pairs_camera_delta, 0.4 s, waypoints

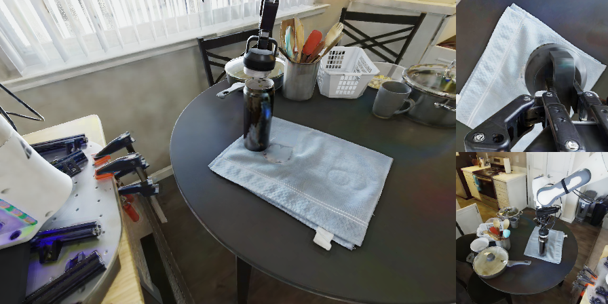R 80 -253 508, -9 77 63, 10 -62 78, 20. Camera 482, -5 -72 -69

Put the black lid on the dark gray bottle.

position x=+4 y=+14 z=+11 rotation rx=-0.3 ry=+1.7 rz=-1.0 grip=-20
